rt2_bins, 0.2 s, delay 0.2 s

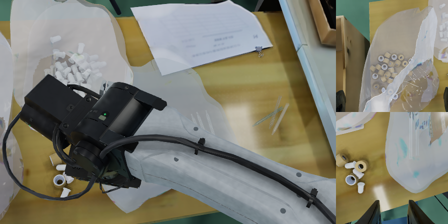R 206 -29 131, 22 -4 -97, -22 -98 0, 27. L 279 291 314, 50 -1 -87, -1 -100 0, 98. Camera 9 -5 707, 44 -20 -88, -9 -98 18

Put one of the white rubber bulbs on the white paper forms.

0 125 147 111 129 131 124 186 128 128 128 128 128 128 0
